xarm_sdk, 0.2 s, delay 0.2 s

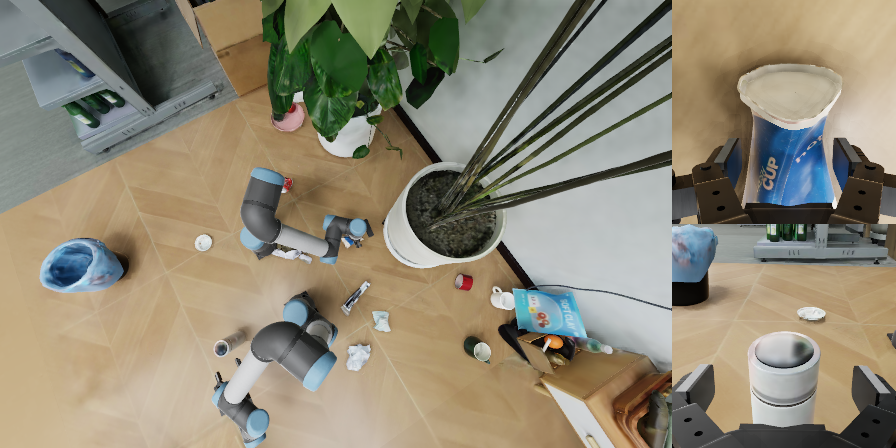R -343 -240 247, -4 97 -25, 100 5 0, 85. L 438 -38 39, 0 0 -100, -18 -98 0, 56. Camera 222 -190 1437, 12 19 -97, 85 -53 0
right.set_servo_cartesian([-343.4, -239.6, 247.4, 179.9, -75.4, 92.7])
right.set_gripper_position(848)
left.set_servo_cartesian([437.7, -38.2, 38.6, 180.0, 0.1, -10.5])
left.set_gripper_position(557)

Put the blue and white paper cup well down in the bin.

right.set_servo_cartesian([-343.5, -239.7, 247.3, 180.1, -75.4, 92.5])
right.set_gripper_position(850)
left.set_servo_cartesian([434.9, -32.9, 45.4, 180.0, 0.0, -10.4])
left.set_gripper_position(158)
